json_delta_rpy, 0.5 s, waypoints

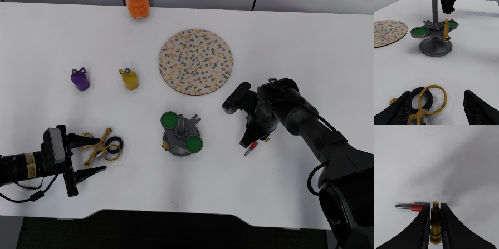R 365 -188 45, 0 0 -100, 77 -63 0, 9. L 284 188 68, 29 -86 -42, -95 -31 -2, 60. Camera 104 -28 872, 31 1 -95, 4 -100 0

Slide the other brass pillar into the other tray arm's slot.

{"right": {"position": {"x": 2.8, "y": -7.9, "z": 0.6}, "rotation": {"roll": -0.1, "pitch": -0.1, "yaw": 8.3}, "grip": 0.00}, "left": {"position": {"x": 0.1, "y": 0.0, "z": 0.0}, "rotation": {"roll": 0.0, "pitch": -0.1, "yaw": 0.0}, "grip": 0.61}}
